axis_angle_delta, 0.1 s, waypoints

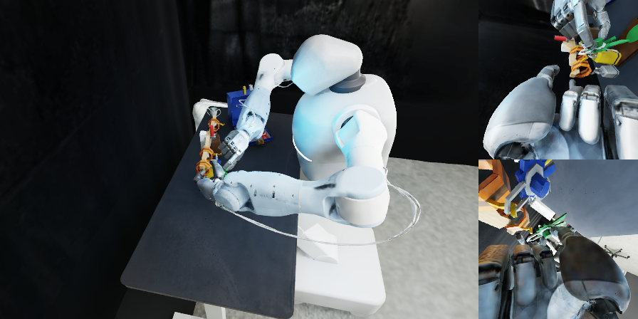R 434 181 232, 52 59 -62, -27 -58 -77, 17, tips -51 -81 195, -47 -103 195, -27 -76 98, -7 -80 92, 11 -87 83. L 479 250 301, 11 -98 -16, 57 20 -79, 38, tips -50 73 198, -49 120 198, -22 76 100, -3 78 94, 16 85 83. Camera 309 932 973, 7 -74 -67, -100 -10 0

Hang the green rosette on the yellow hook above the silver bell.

right position: 0.6 0.0 -0.3; rotation: -0.18 0.32 -0.93 0.2; gripper: 0.0; thumb: 0.0 0.0 0.0
left position: 0.0 0.0 0.0; rotation: -0.56 -0.37 0.75 0.1; gripper: 4.1; thumb: 0.1 0.1 0.0; index: 0.1 -0.2 0.0; little: 0.0 0.0 0.0
